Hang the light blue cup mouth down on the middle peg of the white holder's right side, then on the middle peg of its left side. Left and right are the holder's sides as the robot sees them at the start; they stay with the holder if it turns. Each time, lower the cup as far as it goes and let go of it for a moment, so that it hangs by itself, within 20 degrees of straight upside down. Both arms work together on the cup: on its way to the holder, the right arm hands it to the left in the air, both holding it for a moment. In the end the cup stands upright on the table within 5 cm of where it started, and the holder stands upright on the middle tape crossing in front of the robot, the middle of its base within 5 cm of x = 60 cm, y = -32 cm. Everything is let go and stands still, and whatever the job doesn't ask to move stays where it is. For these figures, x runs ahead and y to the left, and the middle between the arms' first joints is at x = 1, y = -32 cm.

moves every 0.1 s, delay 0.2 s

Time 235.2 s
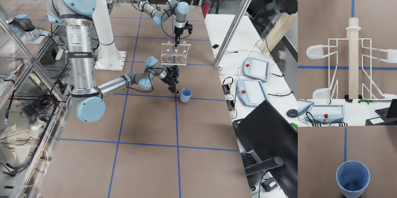C555 R556721425567574495493500400088 L558709531499600500496500400014

L499522497
L499516498
L499513499
L499509500
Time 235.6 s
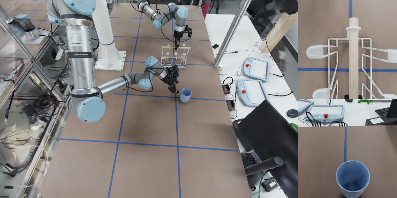C555 R556721425567574495493500400088 L559715530500600500496500400014

L499507500
L499505500
L499504500
L499504500
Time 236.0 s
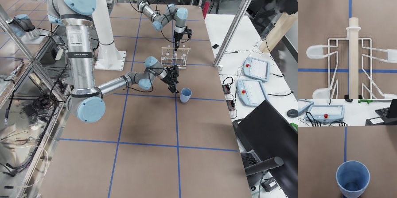C555 R556721425567574495493500400088 L559717529500600500496500400014

L499503500
L499502500
hold
hold
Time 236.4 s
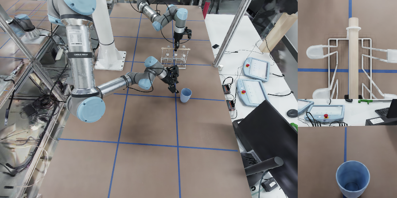C555 R556721425567574495493500400088 L559717529499600500496500400014

hold
hold
L500500501500500500525
L500500501500500500525
L500500501500500500525
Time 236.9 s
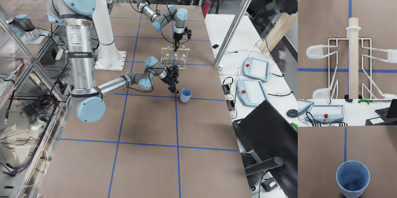C555 R556721425567574495493500400088 L558718529499600500496500400014

L500500501500500500525
L500498500500500500516
L500496499
L500489499
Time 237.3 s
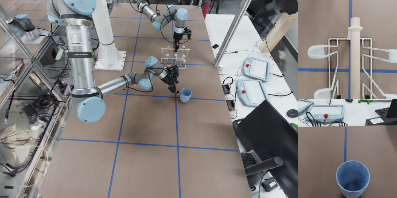C555 R556721425567574495493500400088 L558718530499600500496500400039

L500482499
L501469499
L502458499
L502450498
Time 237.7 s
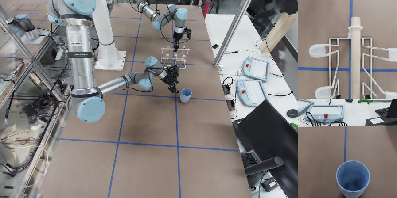C555 R556721425567574495493500400088 L558716530499600501496501400039

L501445499
L501449499
L501454499
L501465499
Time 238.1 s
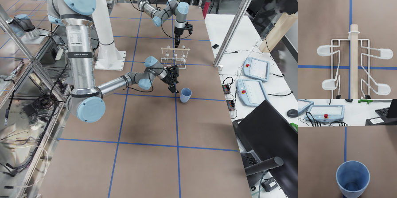C555 R556721425567574495493500400088 L558704530499600501496501400039

L501475498
L501483498
L501490498
L501493498
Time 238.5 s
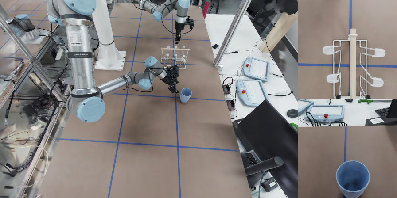C555 R556721425567574495493500400088 L558697530499600501497501400039

L501495498
L501496498
L501497499
L501498499
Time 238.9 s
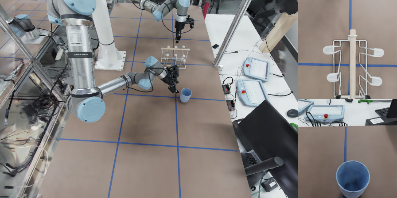C555 R556721425567574495493500400088 L558696530499600501496501400039

hold
hold
hold
hold
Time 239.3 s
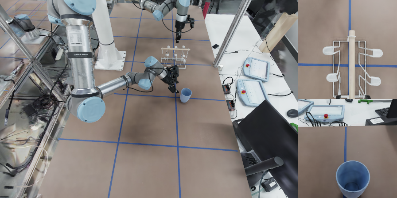C555 R556721425567574495493500400088 L558695529499600500496500400039

hold
hold
hold
hold
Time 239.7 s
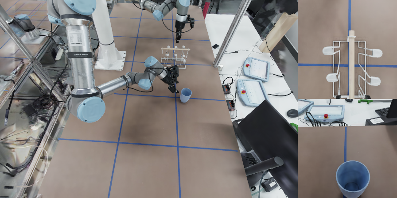C555 R556721425567574495493500400088 L558695529500600500496500400039

hold
hold
hold
hold
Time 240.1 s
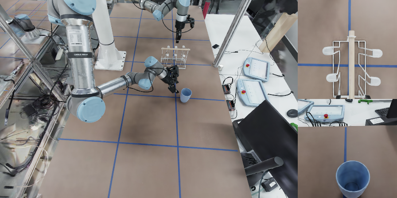C555 R556721425567574495493500400088 L558695529500600500496500400039

hold
hold
hold
hold
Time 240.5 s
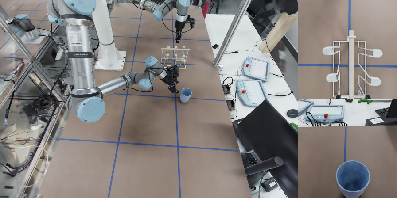C555 R556721425567574495493500400088 L558695529499600500496500400039

done
